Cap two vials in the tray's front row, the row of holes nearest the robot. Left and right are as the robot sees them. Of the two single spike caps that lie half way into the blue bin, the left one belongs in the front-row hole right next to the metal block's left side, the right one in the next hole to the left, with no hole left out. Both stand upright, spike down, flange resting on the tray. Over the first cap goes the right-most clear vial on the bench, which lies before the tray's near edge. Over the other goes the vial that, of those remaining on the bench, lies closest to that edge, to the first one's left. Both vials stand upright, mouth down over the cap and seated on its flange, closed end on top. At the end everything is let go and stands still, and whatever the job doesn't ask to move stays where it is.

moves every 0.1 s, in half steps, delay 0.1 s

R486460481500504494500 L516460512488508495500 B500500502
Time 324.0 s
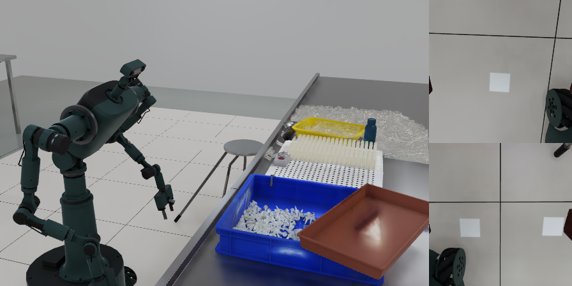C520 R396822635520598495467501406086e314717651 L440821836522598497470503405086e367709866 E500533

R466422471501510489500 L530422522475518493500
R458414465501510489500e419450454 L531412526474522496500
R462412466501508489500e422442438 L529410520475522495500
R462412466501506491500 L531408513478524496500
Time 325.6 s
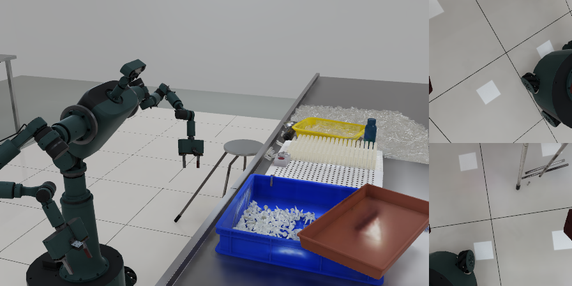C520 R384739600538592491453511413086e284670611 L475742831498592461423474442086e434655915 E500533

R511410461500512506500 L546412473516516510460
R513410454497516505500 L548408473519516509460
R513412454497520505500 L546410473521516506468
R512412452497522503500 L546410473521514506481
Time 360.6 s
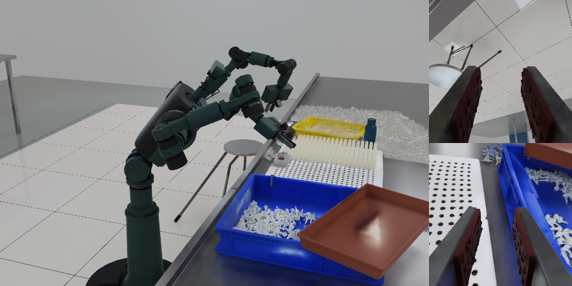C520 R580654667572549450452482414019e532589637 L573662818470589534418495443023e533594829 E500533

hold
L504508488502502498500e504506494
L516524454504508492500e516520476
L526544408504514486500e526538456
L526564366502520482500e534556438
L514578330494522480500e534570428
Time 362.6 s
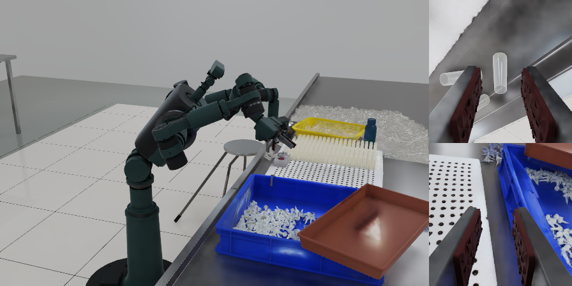C520 R580654667572549450452482414019e532589637 L569691750501598519410509457023e543623804 E500533

L498522506
L500522504
L500522504
L500520506
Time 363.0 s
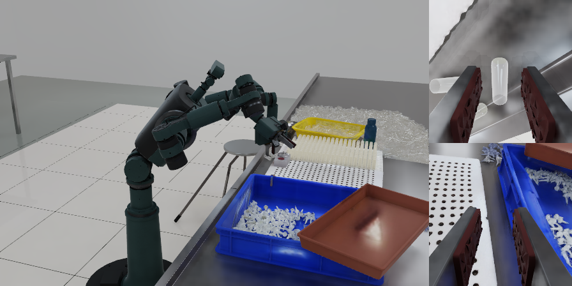C520 R580654667572549450452482414019e532589637 L569696751502598519410510457023e544625805 E500533

L500520506
L500522504
L502522504
L500522504
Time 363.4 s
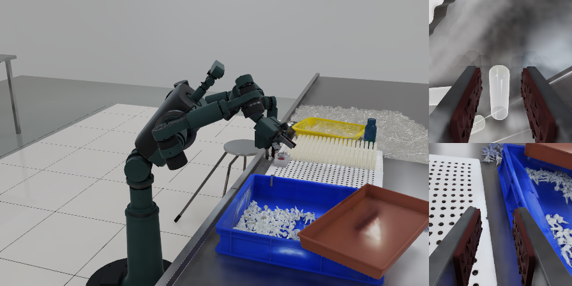C520 R580654667572549450452482414019e532589637 L569701752502598519410510457023e545627806 E500533

L500512502500500500487
L500502502500500500487
L500500500500500500495
hold
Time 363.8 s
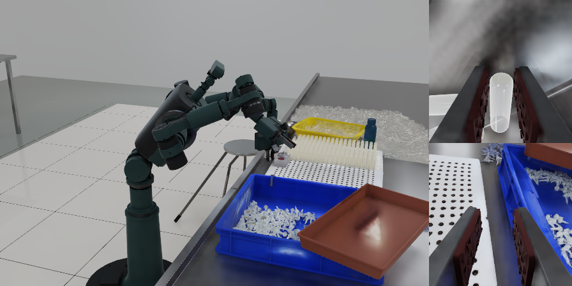C520 R580654667572549450452482414019e532589637 L569702752502598519410510457014e545627807 E500533

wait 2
L500500500500500500507
hold
L500474494496500498500
L500448488492500496500
L504454490480500488500
L504468492470500484500
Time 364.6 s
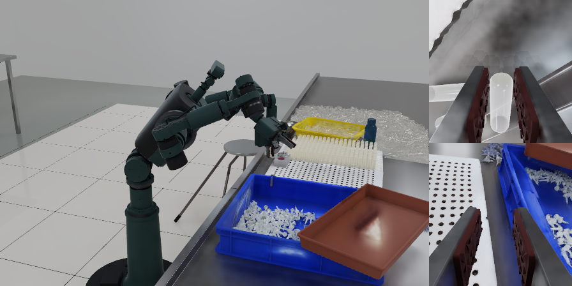C520 R580654667571549450452482414019e532589637 L569696750506599512411511456014e545625812 E500533

L504474494468500484500
L506480496470498482500
L506482496470498482500
L506484496470500484500
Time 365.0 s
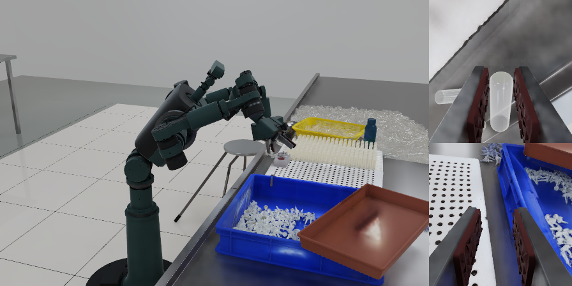C520 R580654667571549450452482414019e532589637 L570690748519597488413512453014e546624829 E500533

L506484496468500484500
L504484496468500482500
L504484498470500482500
L506484496470500484500
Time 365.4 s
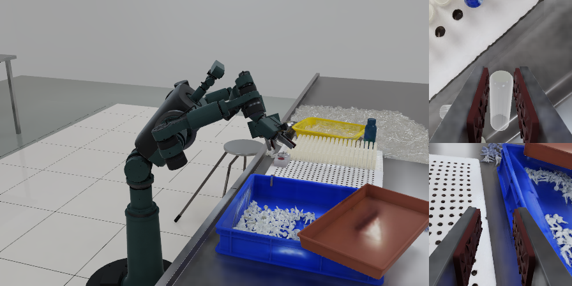C520 R580654667571549450452482414019e532589637 L571687747532588466414511450014e544629844 E500533

L506484496468500484500
L504484498468500484500
L504484498470500484500
L504484496470500484500
